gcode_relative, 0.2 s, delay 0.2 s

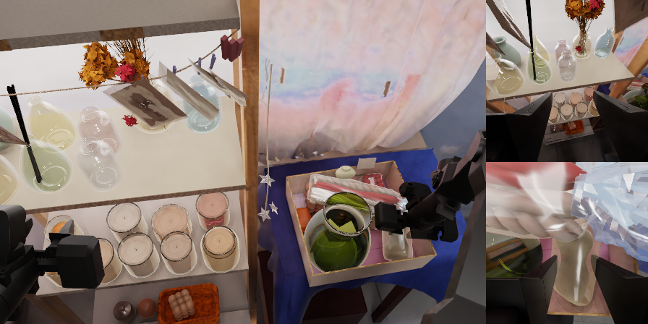R 338 -408 -283, 10 20 -98, -20 -96 -21, 38. L 224 230 150, 85 -14 -51, -16 -99 0, 52. Camera -51 -2 649, 57 -5 -82, -12 -99 -2

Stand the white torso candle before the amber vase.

T1 G91 G1 X-0.8 Y0.2 Z30.9 A0.0 B0.0 C0.0 S12.0
T2 G91 G1 X0.0 Y0.0 Z0.0 A0.0 B0.0 C0.0 S52.1
